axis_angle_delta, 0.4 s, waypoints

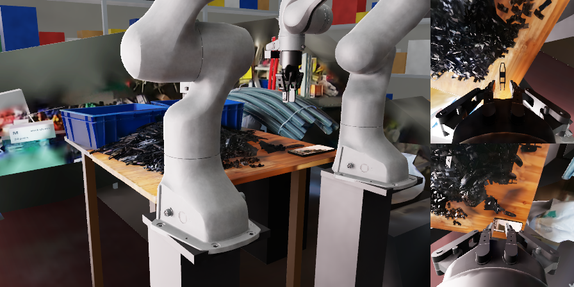R 322 -320 192, -1 1 -100, 16 -99 -1, 30. L 242 118 80, -3 6 -100, -91 -41 0, 36. Camera -635 662 337, 80 -56 -23, -57 -82 0

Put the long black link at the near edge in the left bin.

right position: 0.0 0.0 0.0; gripper: 3.0
left position: -0.2 0.4 -5.6; rotation: -0.03 -1.00 0.07 0.1
